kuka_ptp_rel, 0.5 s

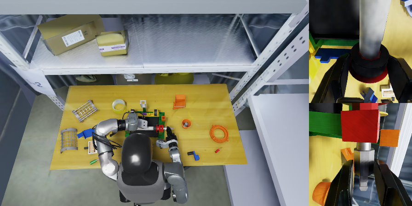R joints 14 -11 5 -40 -83 -4 26, 261 -143 118, 95 17 -28, 27 9 96, 22. L joints -108 38 -93 -8 -34 77 -57, 273 87 97, 2 15 -99, -100 4 -1, 44. Camera -82 -38 1116, 46 -2 -89, 0 -100 2

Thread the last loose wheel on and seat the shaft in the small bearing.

R: PTP_REL {A1 -0.11, A2 -0.36, A3 -0.19, A4 -0.06, A5 0.58, A6 -0.19, A7 0.12}
R: GRIP(0.0)
L: PTP_REL {A1 0.18, A2 0.00, A3 0.26, A4 0.09, A5 0.01, A6 -0.11, A7 -0.07}
L: GRIP(54.1)
